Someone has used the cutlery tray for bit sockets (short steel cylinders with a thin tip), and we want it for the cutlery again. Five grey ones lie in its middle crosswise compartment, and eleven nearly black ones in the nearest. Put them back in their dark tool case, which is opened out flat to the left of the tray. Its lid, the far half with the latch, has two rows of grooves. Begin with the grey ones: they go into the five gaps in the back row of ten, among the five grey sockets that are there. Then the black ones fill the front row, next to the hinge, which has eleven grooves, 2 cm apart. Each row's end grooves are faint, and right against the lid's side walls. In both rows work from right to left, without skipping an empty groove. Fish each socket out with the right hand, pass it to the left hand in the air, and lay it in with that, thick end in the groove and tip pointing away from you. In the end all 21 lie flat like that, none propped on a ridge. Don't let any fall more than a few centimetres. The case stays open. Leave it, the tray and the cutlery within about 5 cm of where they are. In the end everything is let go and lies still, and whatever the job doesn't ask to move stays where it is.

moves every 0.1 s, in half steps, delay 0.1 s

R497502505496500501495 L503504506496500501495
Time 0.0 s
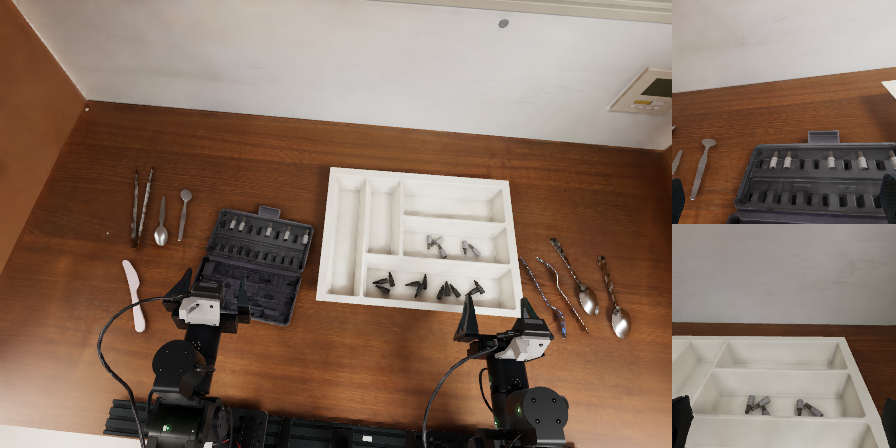C565 R571663292506506600600500494094 L449670305504514599599512494093

R493504511492500501495 L504508514494500501495
R490506517482502500490 L505512522484500500490
R491498519474504502490 L509514523474502500490
R493480523470506502490 L512504529468502500490
R496466527470508504490 L513482537472502500490
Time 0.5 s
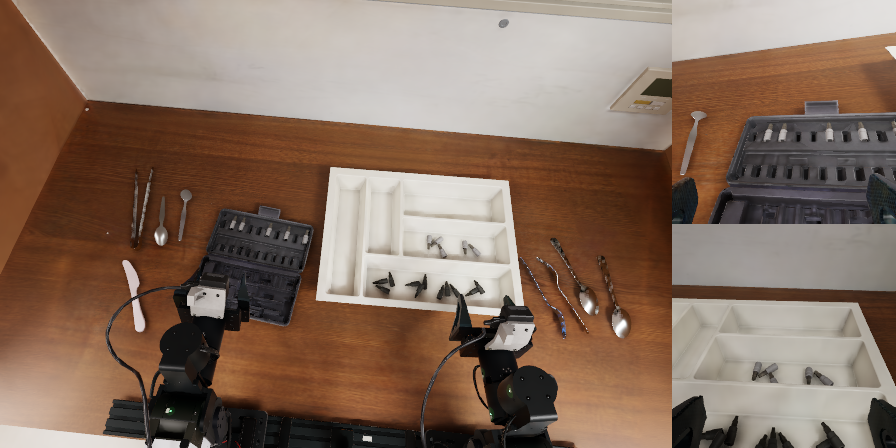C565 R569670294503524597600499497079 L450677308504530595599513492079

R494468531468508504490 L514484541469502498490
R490470532469508506490 L514490541467502498490
R488470534471508506490 L516490542467502498490
R489470536471508506490 L518488544467502498490
R489470538471508506490 L518488544467502498490
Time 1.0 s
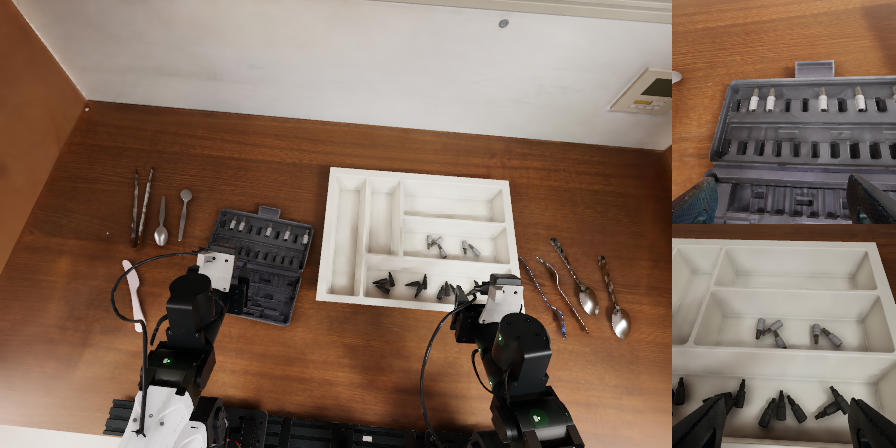C565 R566673299505555583600498496059 L451680314504558581599511487061

R485470540471506506490 L518488546469502496490
R483472541471506506490 L519488548469502496492
R482470543471504506490 L521490550469504496500
R478472543471504506490 L521492550469504496500
R476474544471502508490 L523492549469504496500
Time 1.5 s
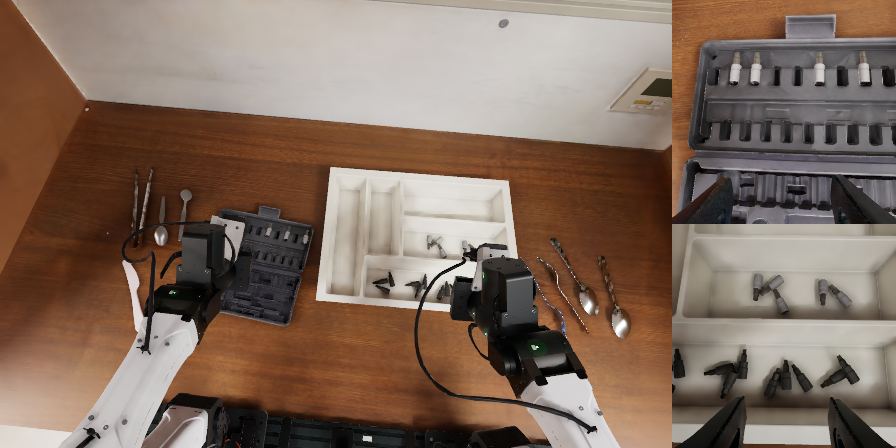C565 R564675303507580560600497493039 L453684320503581559598507484048

R479474537485502508490 L520488540483502494500
R479474537489502508490 L519488538487502494500
R480478531485502506493 L518490532485502494500
R480478533487500506500 L519492534485502496500
R480480531489500506500 L516492532487502496500
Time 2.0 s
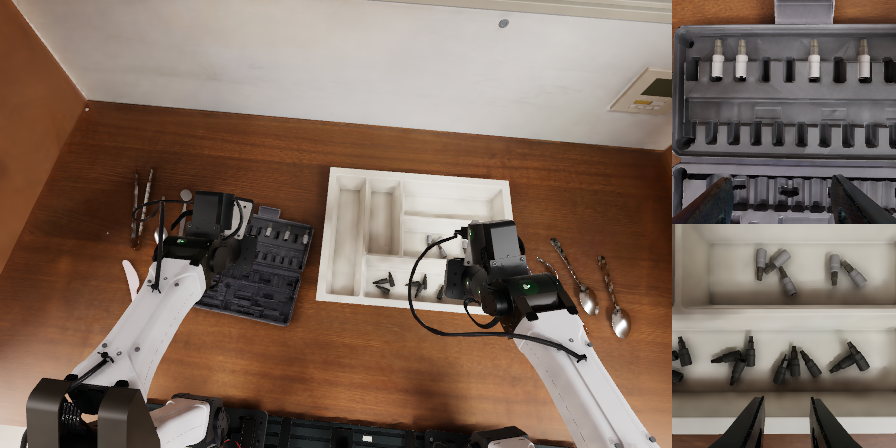C565 R562676307506591541600497492023 L454686325504591541598504482048

R480478529491500507500 L516492530489502495500
R482480529493500507500 L516490530491502495500
R482482529 L516492530495502497500
R484482528501500504500 L516492530
R485482524 L515492524
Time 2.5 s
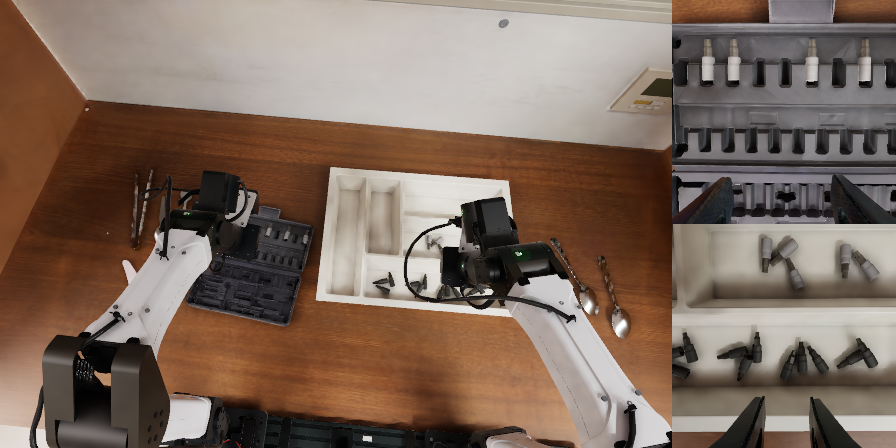C565 R561676310505595531600498492023 L455687328504595532598502482048

R487480522 L514490516
R488480518 L512488516
R490478517506500503500 L512488516
R490480515506500503500 L512488516
R490480515506500503500 L512488515
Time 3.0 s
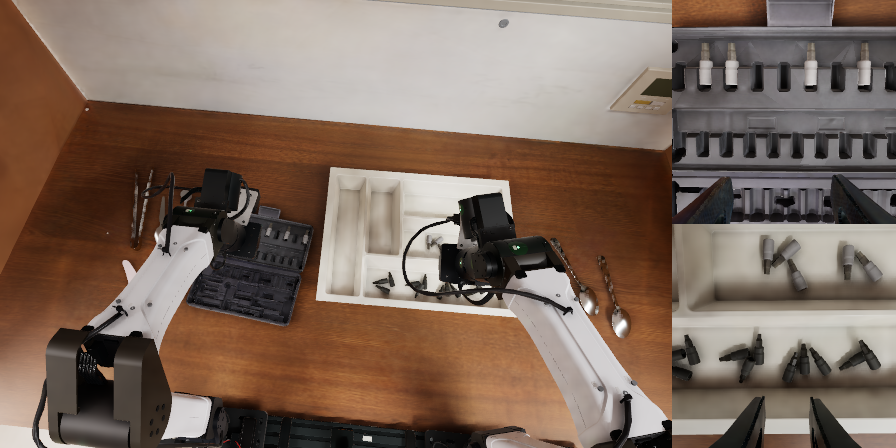C565 R560676311505595530600498491023 L456687329504595532598502481048

R492484513 L510492511
R495490507 L505496507
R497496505 L503498504
hold
hold
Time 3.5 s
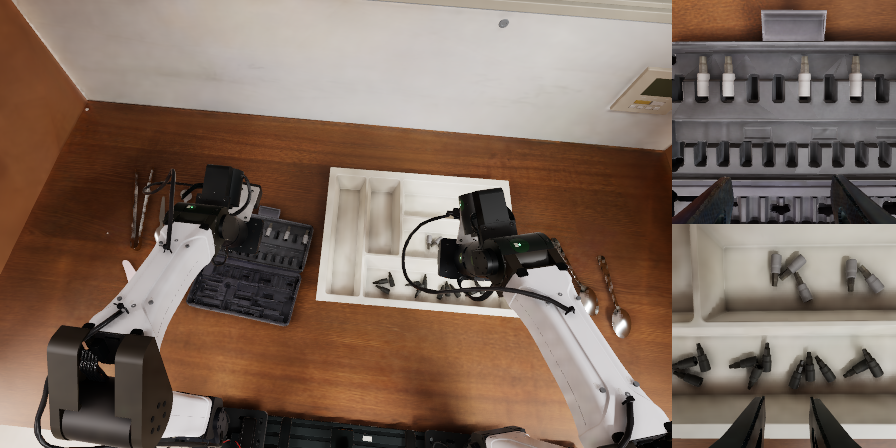C565 R559674313504594533600499491023 L457686330506594533598501481048

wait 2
R503502508498498500500
R506506515496494501500
R512518529492484501500
R517526538488476502500
R527538547482466500500
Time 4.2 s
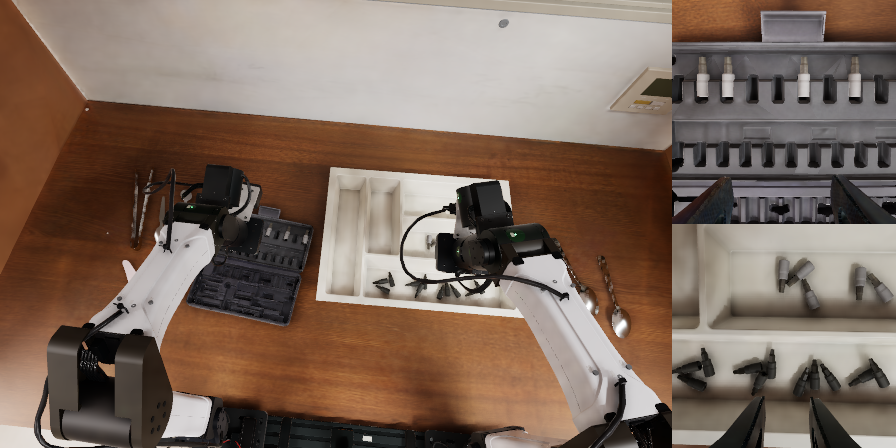C565 R558675316501595530600500495023 L457686331506594533598501481048

R527546551480458503500
R525552551480452505500
R522554545480452505500
R514536530488462504500
R511532525491466505500
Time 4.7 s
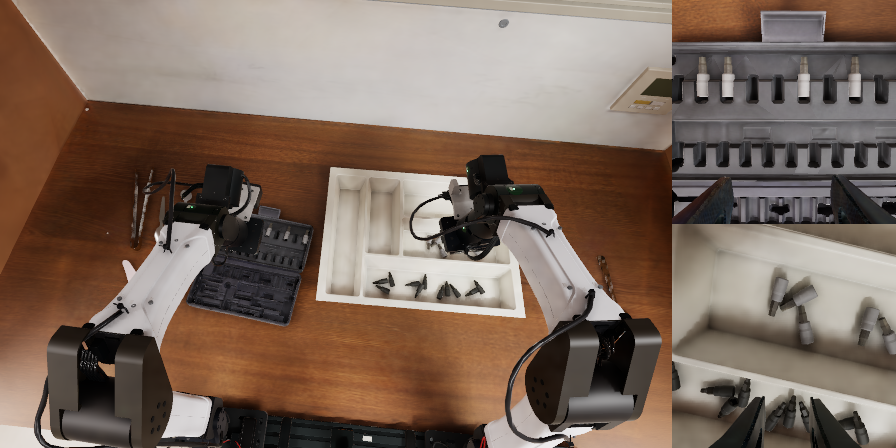C565 R563686327494599515599503517023 L457686331506594533598501481048

R513528520493470505500
R515532522492474503500
R516534512492478503500
R513528508494482503500
R513522506494486503500
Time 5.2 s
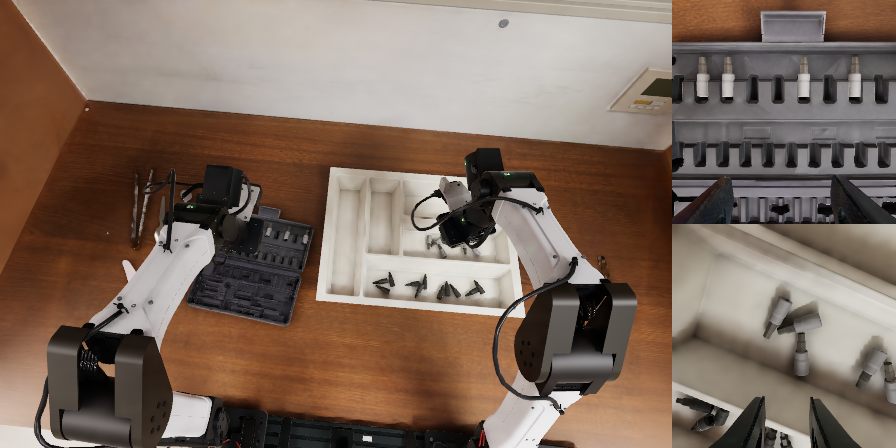C565 R563692331491599508594506532023 L457686331506594533598501481048

R513520506494488503500
R512516502496492503500
R512516500
R512518500
R512522498
